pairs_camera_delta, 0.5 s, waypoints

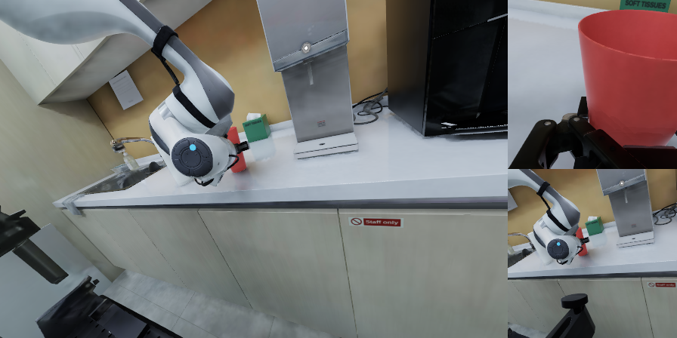R -78 -68 617, 8 -15 99, 95 -29 -12, 76. Camera 222, -31 -87 -37

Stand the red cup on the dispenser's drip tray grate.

position x=-7 y=-15 z=-7 rotation rx=+0.3 ry=-0.2 rz=+0.1 grip=-11
